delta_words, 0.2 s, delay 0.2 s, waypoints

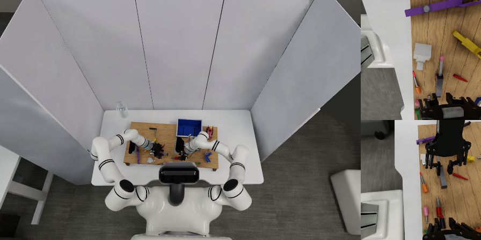R 27 1357 477, -33 94 2, 8 0 100, 26. L -100 1355 501, 50 86 -1, 1 0 100, 25. Camera 1510, 2 87 48, 100 -2 0

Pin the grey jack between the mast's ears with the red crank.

R left 1 down 2 tipaway 0 close 1 L away 1 tipaway 0 close 1
